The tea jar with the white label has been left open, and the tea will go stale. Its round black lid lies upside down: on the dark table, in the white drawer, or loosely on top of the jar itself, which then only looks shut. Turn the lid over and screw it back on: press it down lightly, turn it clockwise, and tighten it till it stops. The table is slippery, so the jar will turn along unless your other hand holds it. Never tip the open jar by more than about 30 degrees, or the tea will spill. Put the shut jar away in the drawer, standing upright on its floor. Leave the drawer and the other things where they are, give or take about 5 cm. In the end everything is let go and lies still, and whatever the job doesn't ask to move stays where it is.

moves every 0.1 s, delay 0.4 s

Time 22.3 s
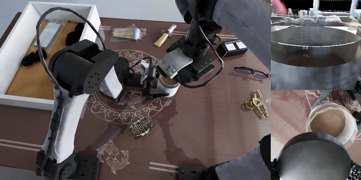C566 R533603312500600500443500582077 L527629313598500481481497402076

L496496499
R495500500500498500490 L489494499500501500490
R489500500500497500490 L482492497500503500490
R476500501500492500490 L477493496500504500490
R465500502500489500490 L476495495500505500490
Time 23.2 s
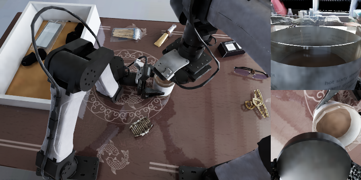C566 R529602312500600500439500579077 L522628315598500480480497402076

R492512502 L496502493
R495515503 L497502493
R497517503 L497502493
R498516502 L497502494
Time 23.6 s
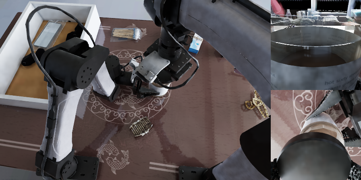C566 R517603313500600501430499571077 L519628315598499479479498402077

R497512503 L497502494
R498510502 L499502495
R498508502 L499501496
R498508501 L500501497
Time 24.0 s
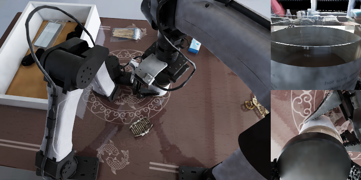C566 R516606313500600501429499570077 L518628314598499479479499402077

R498507501 L500501498
R498507500
R498506500
R499504500
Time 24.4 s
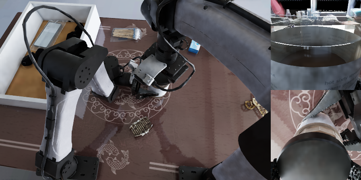C566 R516607313500600502429499570077 L518628314598500479479500402077

hold
hold
hold
hold
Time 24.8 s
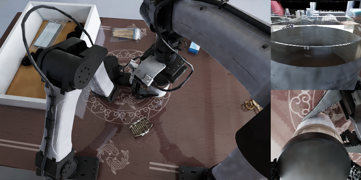C566 R516608313500600500429500570077 L518628313598500478478498402077

R500500501
R501500502
R501501502
R501502502
R501502502
R501503502
R501504501
R502505500
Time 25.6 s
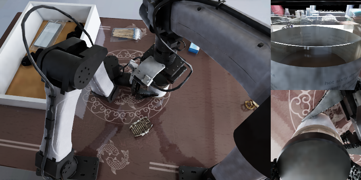C566 R516609313501600500429501570077 L518629313597500478478498403077

R502505500
R502505500
R502506500
R502508499
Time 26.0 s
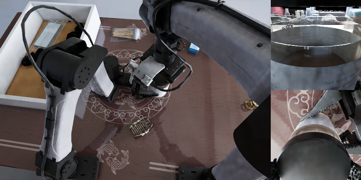C566 R515609314500600500429500570077 L518629313597500478478498403077

R502509500
R503510499
R503510499
R503509499
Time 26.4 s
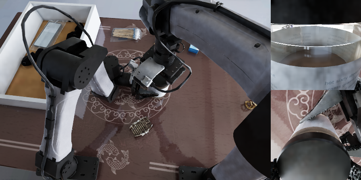C566 R515611314500600500429500570077 L518629313597500478478498403077

R502509499
R503509499
R503509499
R503509499
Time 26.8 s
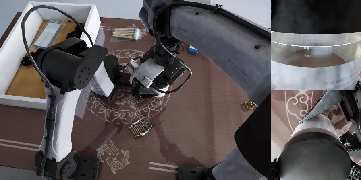C566 R515611314500600501429499570077 L518629313597500478478497403077

R503509499
R502509499
R503509499
R503509499
R502509499
R503509499
R503509499
R503509499
R503509499499513500490
R502509499499525500490
R503509499499536500490
R503509499499542500490
R503509499499545500490
R502509499499547500490
R502509499499535500490
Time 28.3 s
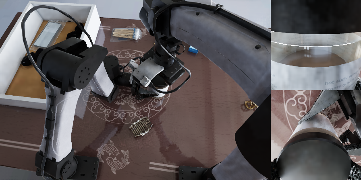C566 R515611314500600501436499577077 L518629313597500478478497403077

R503509499499524500490
R503508500499514499490
R503508500499509499490
R503508500499507499490
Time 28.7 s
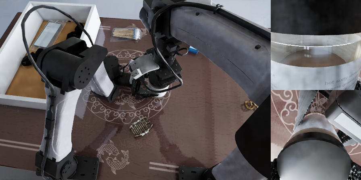C566 R515611314500600501468499595077 L518629313597500478478498403077

R503508500499505500490
R503508499499505500490
R502508499499504500490
R502508499499504499490
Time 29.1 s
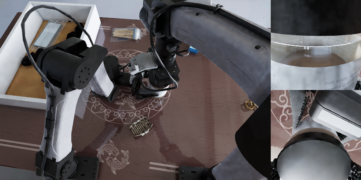C566 R515612314500600501480499598077 L518629313597500478478498403077

R502508500499504499490
R503508500499504499490
R503508500499504500490
R503508500499504500490
R503508499499516500490
R502508499499527499490
R502508499499537499490
R503508500499543500490
R503508500499545500490
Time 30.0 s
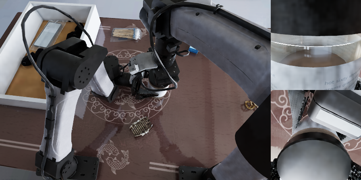C566 R515612314500600501482499598077 L518629313597500478478498403077

R502508500499546500490
R502508499499535500490
R502508500499524500490
R502506500498513500490
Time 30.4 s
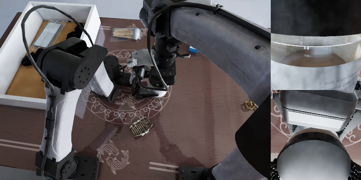C566 R515612314500600501511499599077 L518629313597500478478498403077

R502505500498507500490
R502504499499504500490
R502504499
R502503499
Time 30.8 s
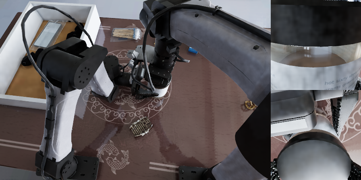C566 R515613314500600501541499591077 L518629313597500477477498403077

R502503499
R501503499
R501503499
R502503499
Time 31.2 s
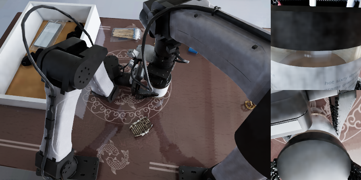C566 R515613314501600501544499590077 L518629313597500477477498403077

R502503499
R502503499
R502503499
R502503499
R502503499499512499490
R502503499499523499490
R501503499499532499490
R501503499499537500490
R501503499499540500490
R501503499499541500490
R501503499499541500490
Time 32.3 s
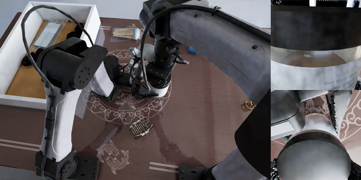C566 R515613314501600501554499584077 L518629313597500477477498403077

R501503499499542500490
R501503499499542500490
R501503499499542500490
R501503499499542500490
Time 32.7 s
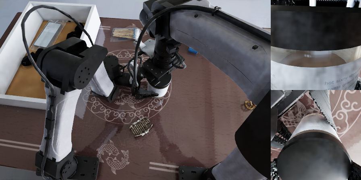C566 R515613314501600501581499559077 L518629313597500477477498403076

R501503499499542500490
R500503499499544500490
R500503499499544500490
R501503499499532499490
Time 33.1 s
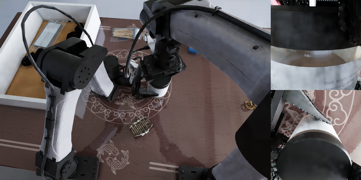C566 R515613314501600500597499525077 L518629313597500477477498403077

R501503499499520499490
R501503499499510499490
R501503499499505499490
R501503499499503499490
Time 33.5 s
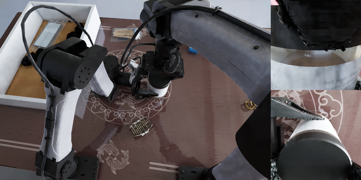C566 R515613314500600500599500486077 L518629313597500477477498403077

R501503499
R501503499
R501503499
R501503499
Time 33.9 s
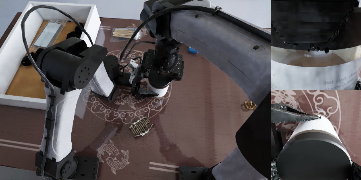C566 R515613314500600500597500474077 L518629313597500477477498403077

R501503499
R501503499
R501503499
R502503499
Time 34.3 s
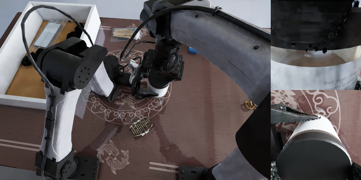C566 R515613314500600500596500473077 L518629313597500477477498403077

R502503499499508499490
R501503499499517499490
R501502499499524499490
R501503499499528499490
R502503499499521499490
R502503499499514499490
R502503499499510499490
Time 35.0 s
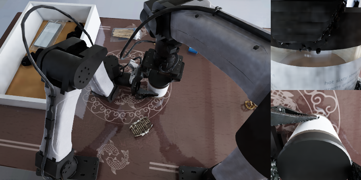C566 R515613314500600500594500465077 L518629313597500477477498403076

R501503499499508499490
R501503499499507499490
R501503499499507499490
R502503499499507499490
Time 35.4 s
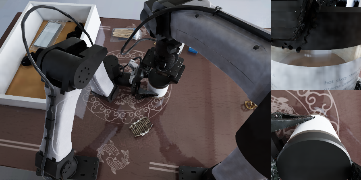C566 R515613314500600500588500452077 L517629313597500477477498403076

R502503499499506499490
R502503499499506499490
R501503499499506499490
R501503499499505499490
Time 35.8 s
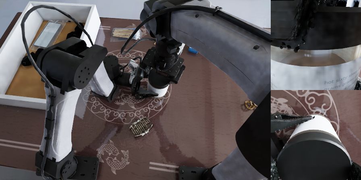C566 R515613314500600500587500451077 L517629313597500477477497403076

R501503499499505499490
R502503499499505499490
R501503499499514499490
R501503499499522499490
R501503499499530499490
R502503499499534499490
R502503499499527499490
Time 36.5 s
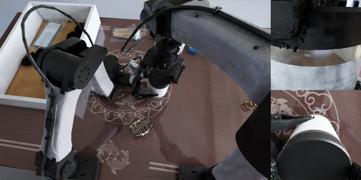C566 R515613314500600500586500450077 L517629313597500477477497403076

R502503499499518499490
R502503499499516499490
R502503499499516499490
R502503500499516499490
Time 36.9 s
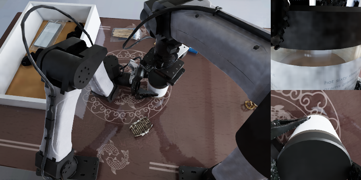C566 R515613314500600500576500435077 L517629313597500477477497403076

R502503500499516499490
R502503500499515500490
R502503500499515500490
R502503500499515500490
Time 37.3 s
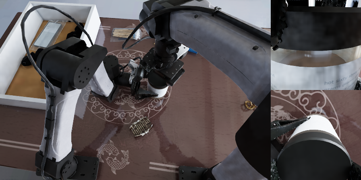C566 R515613313500600500575500434077 L517629313597500476476497403076

R502503500499515500490
R502503500499515500490
R502503500499515500490
R502503500499515500490
R502503500499524500490
R502503500499532500490
R502503500499540500490
R502503500499548500490
R503503502499546500490 L501501504
R504503504500540500490 L502501506500496500490
R505503504500534500490 L502500507500495500490
R505503505500532500490 L502500508500495500490
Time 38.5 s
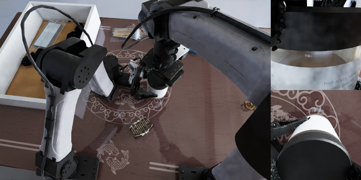C566 R514613313501600499572499430077 L517629312597500474474497403076

R505502505500530500490 L502500508500495500490
R505502505500529500490 L502500508500495500490
R505502505500528500490 L502500508500495500490
R505502505500528500490 L502500508500495500490
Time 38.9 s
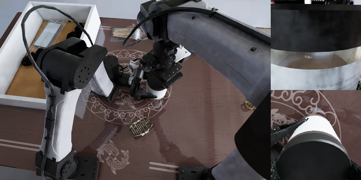C566 R514613312501600498563498423077 L517629311596500472472498404076

R505502505500528500490 L502500508500496500490
R505502505500528500490 L502500508500496500490
R505502505500528500490 L502500508500496500490
R505502505500528500490 L502500507500496501490
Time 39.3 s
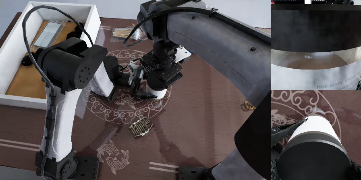C566 R514613312501600498562498421077 L517629311596500473473498404076

R505502505500528500490 L502500507500496501490
R505502505500518500490 L502500507500496500490
R505502505500508500490 L502499507500496500490
R505502505500508500490 L502499508500496500520
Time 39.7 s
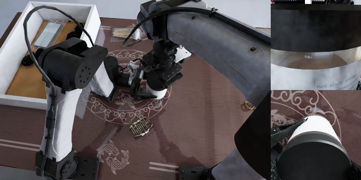C566 R514613312501600498562498421077 L517629311596499473473498404076

R505502505500509500490 L502500507500496501520
R503502504500509500490 L501500504500498500517
R501502501500505500490 L499497493502506499500
R500502500 L498496491503507498500
R500502500 L498496490504507498500
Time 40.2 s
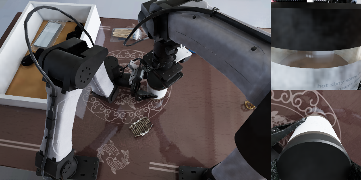C566 R515613313501600499560499420077 L518629313598500478478497403086

R500502500 L496495491504507499500
R499502499 L495495491504507499500
R499502499 L490493492504506500500
R499502499 L485491493504506500500
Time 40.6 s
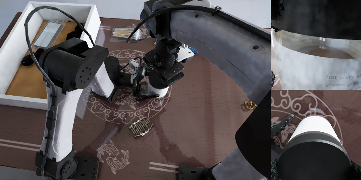C566 R516613314501600499556499417077 L518630315598501483483494402095

R500502499499501500518 L479488493504505501500
R500502499499501500518 L475482494505505501500
R500502499499500500514 L470479493505504502500
R499494501 L469478489506505503500
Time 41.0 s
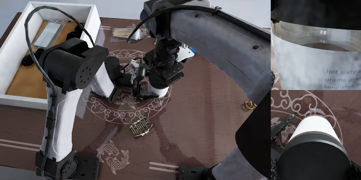C566 R516613314501600499555499417077 L518631315599502483483493402095

R499487500 L469476486504504506500
R499484500 L471475482501502508500
R499474500 L477472478497501510500
R499464500 L483471477494500512500
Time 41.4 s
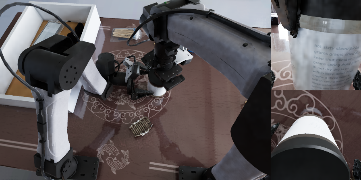C566 R516616313502600497554496416093 L511631319599509491491493401095

R505457498 L488467479493499513500
R513457494501497501500 L491464481493498514500
R532464485499494501500 L494460485494499515500
R548465481500491501500 L496457488494500515500
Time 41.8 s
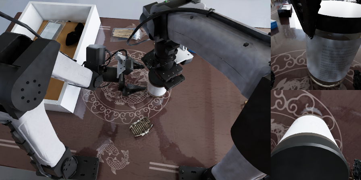C566 R516614314502600497554496416093 L503626321597525501502496400095

R563465475501489502500 L498456487494502516500
R569469469500486502500 L498458484492503516500
R571473467500486501500 L499459482491505517500
R570476468501485501500 L499460481491505516500
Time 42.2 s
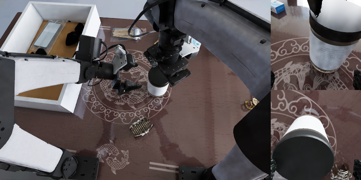C566 R520607313502600496555495417093 L497620321587548509514493401095

R565478469502486501500 L503463479490506516500
R561478471503487501500 L506469477488505515500
R545481476503488501500 L514478476485504515500
R531484481502489501500 L520489475483502515500
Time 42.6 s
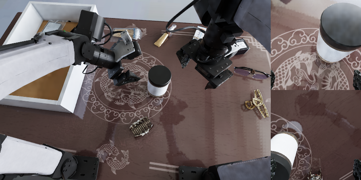C566 R543600306501600496558496418093 L495612324571570511520494402095

R514488487502490500500 L525496474482499516500
R504490491502491500500 L527496474483496516500
R500490494503493500500 L529495476485494516500
R500490494503496500500 L529494478487492516500
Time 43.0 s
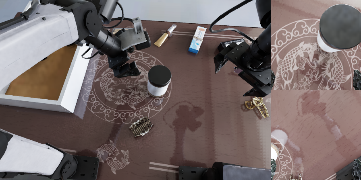C566 R564596299500600497560497420093 L495604323551585507520496402095

R500490494503497500500 L528496478490491516500
R499490494503497500500 L527497477491491517500
R499491495502498500500 L524499477493491515500
R499495497 L521500478494491514500
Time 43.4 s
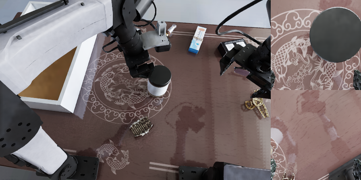C566 R566596297500600496565497424093 L503605321528596502524495403095

L513502478493493509500
R500499502 L509502480493494504500
R500499503 L505500481492496500500
R500499503 L506498484492497496500
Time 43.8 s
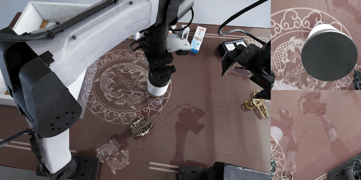C566 R565594296500600498567498425093 L512606319507600505531503405095

R500499503 L509498484491498494500
R500499502 L510498484491498493500
R500499502 L511498483490499493500
R500499502 L511498483490499493500
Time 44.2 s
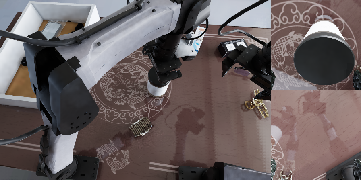C566 R565594295500600498567498426093 L512607317495600507534509406095

R500499502 L511498484490500493500
R500500502 L511499485491500493500
L511500487492500493500
L510501489493500494500
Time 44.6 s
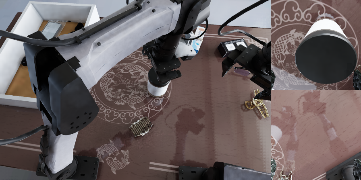C566 R565594295500600498567498426093 L512607317494599508535510407095

L508500492495500495500
L506500494496500497500
L504500497
L502500499
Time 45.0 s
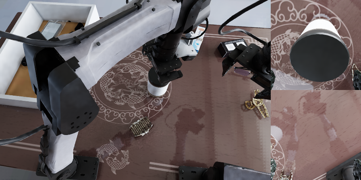C566 R565593296500600498567498426093 L513607315496600504536505407095

hold
hold
hold
hold
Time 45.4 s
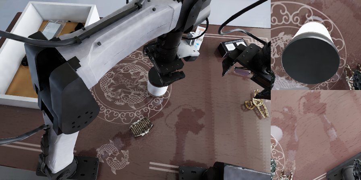C566 R565593296500600498567498426093 L514607314499600500536500407095

L499506501
L499511502
L499514503
L500516503
L501514504
L501514505
L501513506
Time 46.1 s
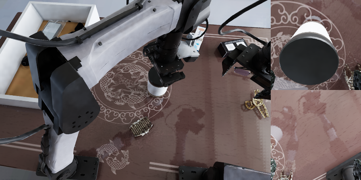C566 R565593296500600498567498426093 L514608313499600498536499407095

L501512506503500498500
L501509506503500498500
L501506506503500498500
L501502506503500498500
